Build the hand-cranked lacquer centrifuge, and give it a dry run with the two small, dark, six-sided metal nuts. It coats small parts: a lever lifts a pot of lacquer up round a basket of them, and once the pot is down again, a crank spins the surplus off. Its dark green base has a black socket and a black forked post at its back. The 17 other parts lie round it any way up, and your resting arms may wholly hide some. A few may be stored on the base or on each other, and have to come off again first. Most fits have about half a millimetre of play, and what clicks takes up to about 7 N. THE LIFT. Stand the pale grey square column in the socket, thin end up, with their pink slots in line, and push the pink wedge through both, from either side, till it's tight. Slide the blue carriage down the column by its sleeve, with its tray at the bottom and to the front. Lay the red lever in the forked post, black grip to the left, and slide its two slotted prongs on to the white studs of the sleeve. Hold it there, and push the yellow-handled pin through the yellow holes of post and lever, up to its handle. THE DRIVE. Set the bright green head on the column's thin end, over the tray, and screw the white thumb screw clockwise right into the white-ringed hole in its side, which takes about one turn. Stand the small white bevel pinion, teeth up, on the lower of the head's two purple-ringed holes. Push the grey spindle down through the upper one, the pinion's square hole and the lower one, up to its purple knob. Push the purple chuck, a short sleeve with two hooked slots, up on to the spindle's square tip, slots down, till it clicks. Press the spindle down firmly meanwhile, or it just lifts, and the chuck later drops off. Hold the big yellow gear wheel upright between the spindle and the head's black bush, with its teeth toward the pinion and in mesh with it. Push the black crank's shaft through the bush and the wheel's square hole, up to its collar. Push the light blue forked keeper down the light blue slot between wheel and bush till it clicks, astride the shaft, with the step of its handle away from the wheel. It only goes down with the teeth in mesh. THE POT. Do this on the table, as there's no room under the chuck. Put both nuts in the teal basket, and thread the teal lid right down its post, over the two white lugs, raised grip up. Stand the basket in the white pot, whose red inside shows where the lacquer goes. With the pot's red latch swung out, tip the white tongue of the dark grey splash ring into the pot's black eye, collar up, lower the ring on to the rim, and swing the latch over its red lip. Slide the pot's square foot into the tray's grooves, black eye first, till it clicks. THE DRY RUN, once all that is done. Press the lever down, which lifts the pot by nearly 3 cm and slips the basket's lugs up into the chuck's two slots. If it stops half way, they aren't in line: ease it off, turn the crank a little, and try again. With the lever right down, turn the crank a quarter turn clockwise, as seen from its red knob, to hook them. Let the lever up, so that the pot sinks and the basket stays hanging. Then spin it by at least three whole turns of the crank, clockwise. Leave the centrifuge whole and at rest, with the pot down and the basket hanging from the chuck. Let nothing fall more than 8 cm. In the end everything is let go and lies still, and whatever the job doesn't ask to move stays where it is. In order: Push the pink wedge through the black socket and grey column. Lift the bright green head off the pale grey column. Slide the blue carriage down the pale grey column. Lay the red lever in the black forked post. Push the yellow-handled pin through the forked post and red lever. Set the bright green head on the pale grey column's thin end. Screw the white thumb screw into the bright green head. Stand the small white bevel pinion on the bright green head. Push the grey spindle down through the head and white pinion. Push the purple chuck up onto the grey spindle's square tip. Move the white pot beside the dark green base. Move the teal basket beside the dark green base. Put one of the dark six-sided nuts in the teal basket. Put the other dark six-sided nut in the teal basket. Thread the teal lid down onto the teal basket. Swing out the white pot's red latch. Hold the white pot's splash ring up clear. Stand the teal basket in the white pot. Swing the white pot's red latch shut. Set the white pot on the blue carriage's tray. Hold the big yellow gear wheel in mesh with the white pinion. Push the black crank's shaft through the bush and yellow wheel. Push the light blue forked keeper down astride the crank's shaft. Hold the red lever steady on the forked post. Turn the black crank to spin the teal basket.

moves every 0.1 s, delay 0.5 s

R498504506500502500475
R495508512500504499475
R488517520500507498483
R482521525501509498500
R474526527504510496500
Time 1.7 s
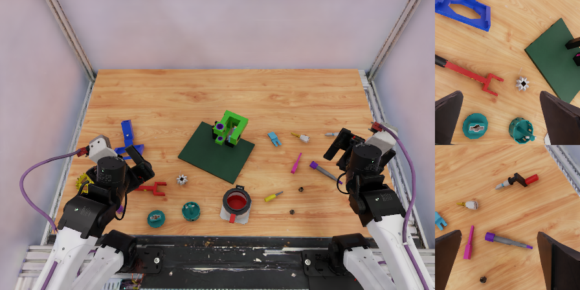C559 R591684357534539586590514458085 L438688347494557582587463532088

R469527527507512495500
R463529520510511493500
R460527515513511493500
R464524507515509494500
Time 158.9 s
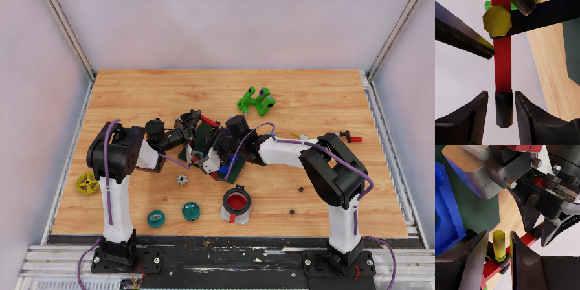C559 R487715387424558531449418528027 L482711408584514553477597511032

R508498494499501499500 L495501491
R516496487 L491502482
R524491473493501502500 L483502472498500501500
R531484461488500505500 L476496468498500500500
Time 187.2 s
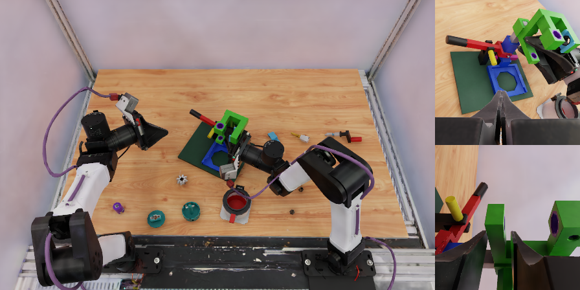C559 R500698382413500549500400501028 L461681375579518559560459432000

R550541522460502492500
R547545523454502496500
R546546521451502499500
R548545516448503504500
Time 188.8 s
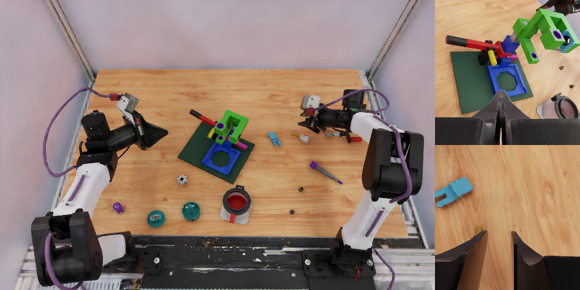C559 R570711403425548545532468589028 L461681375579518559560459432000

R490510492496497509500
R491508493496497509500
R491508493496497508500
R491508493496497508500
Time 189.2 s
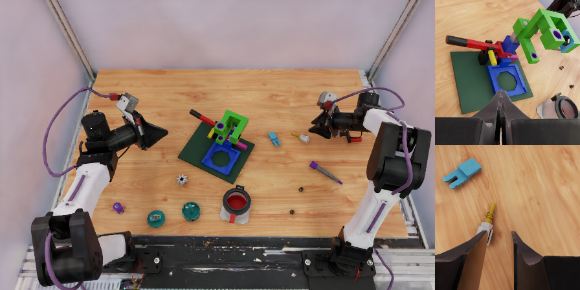C559 R576717399423548541541488590028 L461681375579518559560459432000

R491507493497497508500
R492506493497498507500
R494502494498498506500
R496500495499499504500
R498502496
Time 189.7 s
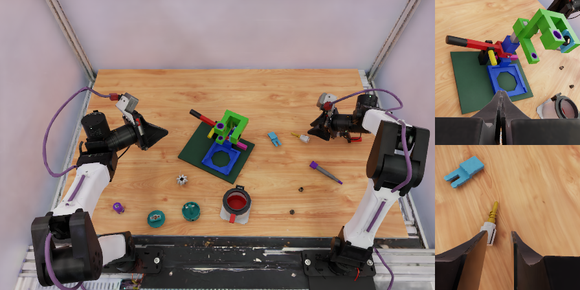C559 R575718399421547540541490591028 L461681375579518559560459432000

R500503497
R501503498
R501502499
hold
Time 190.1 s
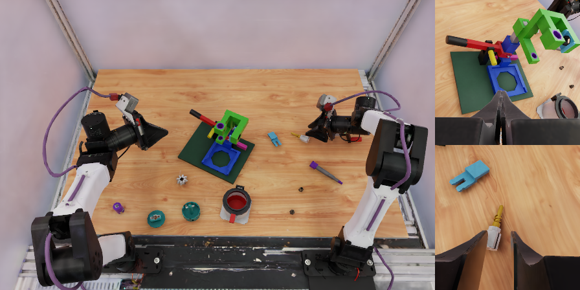C559 R574719398418543538540494592028 L461681375579518559560459432000

hold
hold
R500499501498505499540
R499497501497509499540
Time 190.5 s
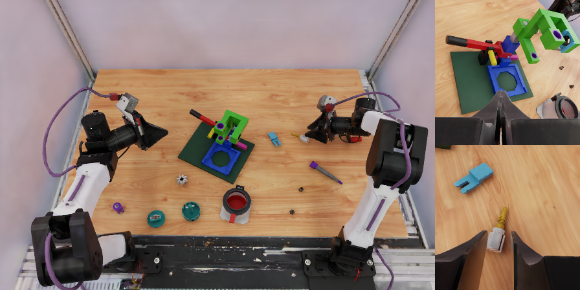C559 R573719397418542538540495592028 L461681375579518559560459432000

R500489501497515500533
R502475506500520499507
R504472512505519498500
R503477516508515498500
R502492517507510497500
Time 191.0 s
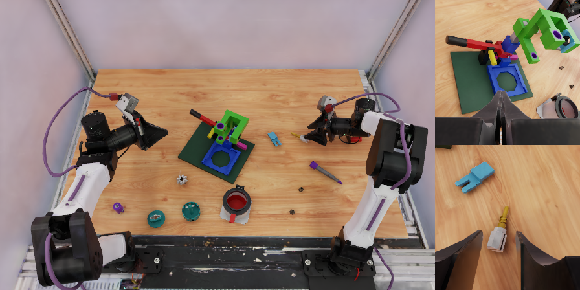C559 R573722396418542538542500591067 L461681375579518559560459432000

R502504514504507497500
R503501513504505496500
R503499512504503496500
R502500510503503496500
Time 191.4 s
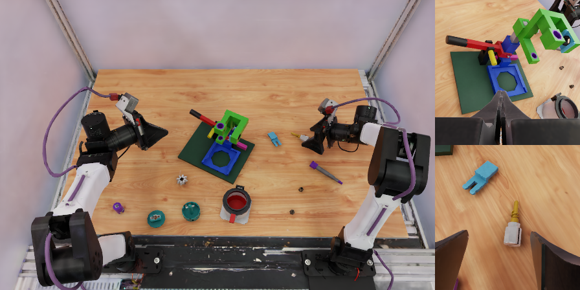C559 R573718393423542549555504584073 L461681375579518559560459432000

R502500509502503496500
R502500508502502496500
R501500507502502497500
R501500507501502497500
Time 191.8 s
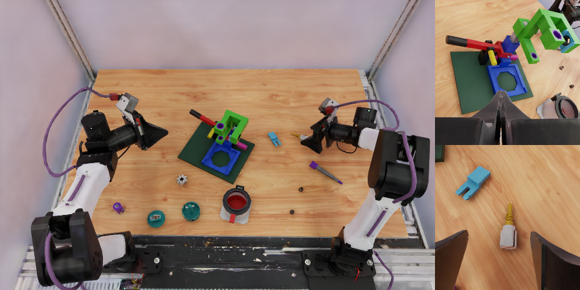C559 R573719395425541552558502581073 L461681375579518559560459432000

R501500505
R501500503
R501499502
R501499502
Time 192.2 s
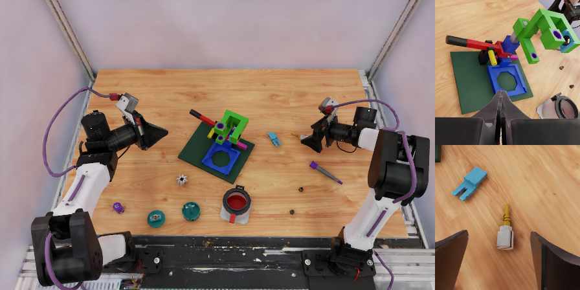C559 R573719395426541553559501581073 L461681375579518559560459432000

hold
hold
R500498501
R500497501
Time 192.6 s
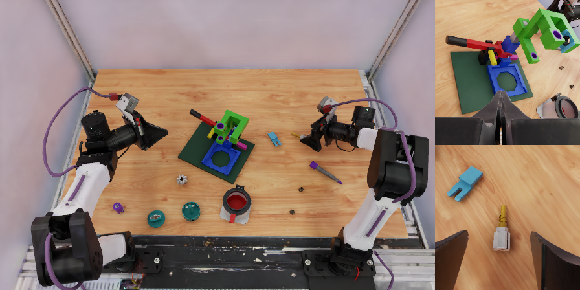C559 R573720397428543554560500580073 L461681375579518559560459432000

R500497501
R500498501
R500498501
R500498501
R500498501
R500498501
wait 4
R500505499500500500482
R500510500500500500482
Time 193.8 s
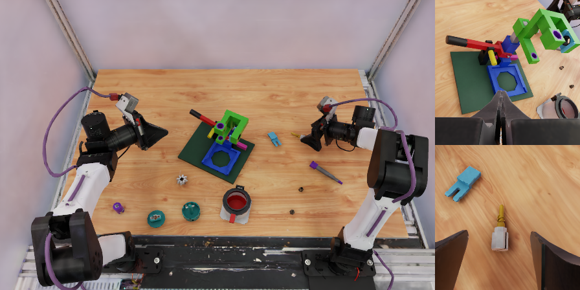C559 R573720397428543555560499580073 L461681375579518559560459432000

R501515500500500501487
R502519500
R502516499
R501514497
R500512496
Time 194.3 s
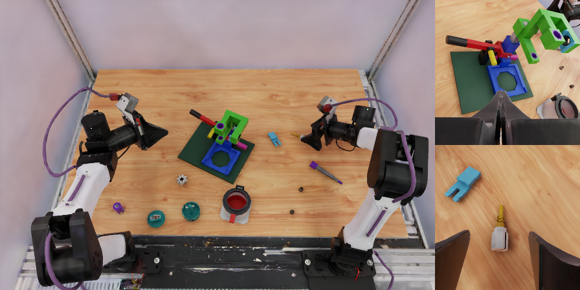C559 R573720397428543555560499580056 L461681375579518559560459432000

R500513495
R499515494
R499516493
R499516493
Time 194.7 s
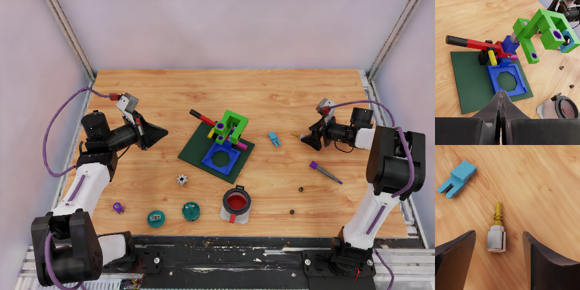C559 R574724398428543554560500580055 L461681375579518559560459432000

R499513493
R499510493
R499508493
R498507493
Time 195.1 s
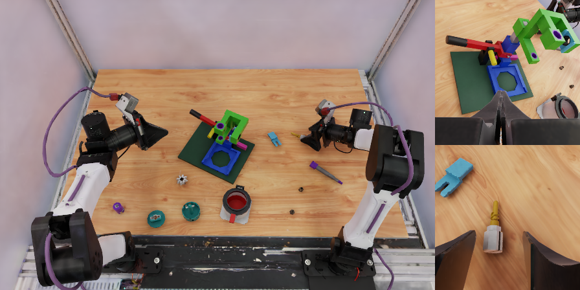C559 R574726399428543555560499580055 L461681375579518559560459432000

R498507493
R499506493
R499503496
hold
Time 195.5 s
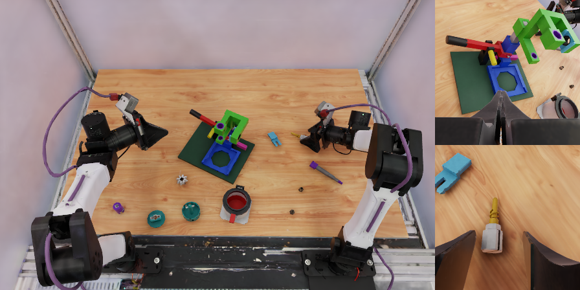C559 R574728399428543555560499580055 L461681375579518559560459432000

hold
R501499500501501500460
R501500500500501500460
R501500500500500500464
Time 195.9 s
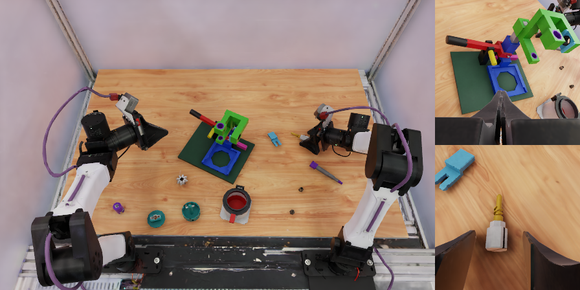C559 R573730397428543554560500580055 L461681375579518559560459432000

R501499501500500500487
R501499501500500500488
R500499501500500500488
hold
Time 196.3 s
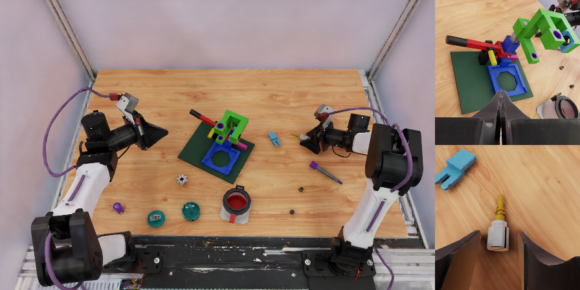C559 R573730397427542554560499580021 L461681375579518559560459432000

hold
hold
hold
hold
